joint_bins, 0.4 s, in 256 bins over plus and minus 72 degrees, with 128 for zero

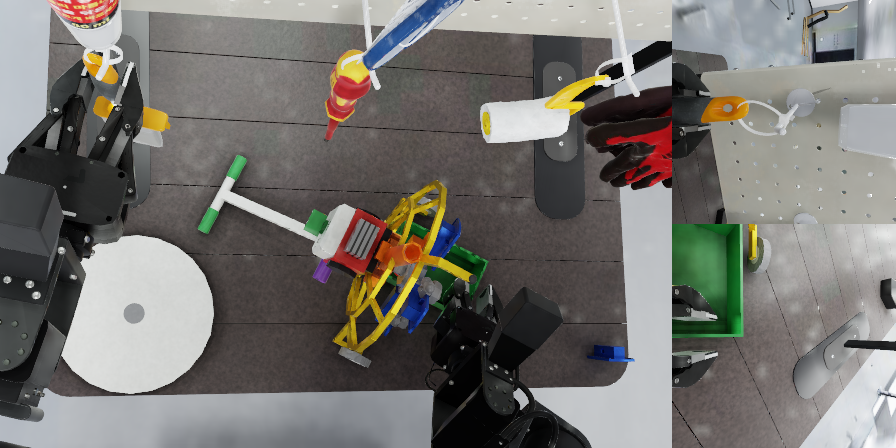R joints -9 -14 44 -84 -58 9 -67, 458 -121 37, 64 -31 -71, -44 -90 -1, 28. L joints -10 37 -10 -101 39 22 3, 617 285 316, 96 -22 -18, -23 -97 0, 23. Camera 446 212 856, 12 -19 -98, -1 -98 19

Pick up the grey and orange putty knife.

128 128 128 128 127 127 128 81 128 128 128 128 128 128 129 0
